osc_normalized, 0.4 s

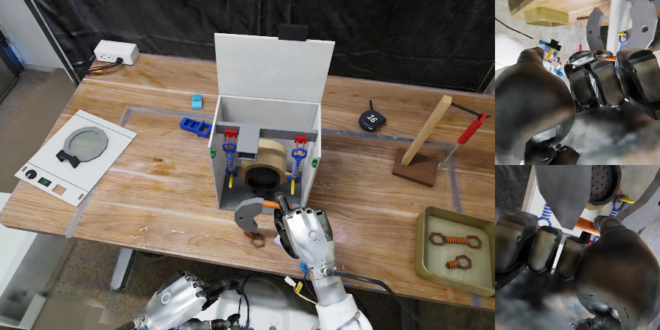R 389 -28 190, 69 58 -44, -57 6 -82, 12, tips 7 -146 239, 7 -166 238, 13 -140 144, 30 -147 140, 45 -146 123. L 178 29 172, 25 -85 -46, 87 -2 50, 36, tips -42 136 239, -41 180 239, -17 145 148, 0 152 138, 18 158 127. Camera 38 -11 887, 54 7 -84, 14 -99 0

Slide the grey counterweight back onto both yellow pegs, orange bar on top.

[0.239, 0.184, 0.000, -0.034, -0.097, 0.125, 1.00, 0.000, 0.000, 0.000, 0.000, 0.000, 0.000, 0.000, 0.000, 0.000, 0.000, 0.000, 0.000, 0.000, 0.000, 0.000, 0.000, 0.000, 0.000, 0.000, 0.000, 0.000, 0.19, 0.000, 0.000, 0.000, 0.000, 0.000, 0.000, 0.000, 0.000, 0.000, 0.000, 0.000, 0.000, 0.000, 0.000, 0.000]
